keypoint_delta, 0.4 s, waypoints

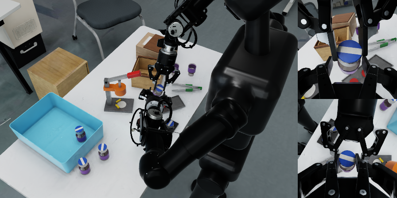R 54 880 852, -19 93 -33, -98 -19 5, 36. L 44 923 866, 10 37 92, 95 23 -20, 61. Camera 1068, 1 75 66, 100 -1 0

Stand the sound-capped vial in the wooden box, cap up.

R498500525478495489491497507 L486490433486506505473511491
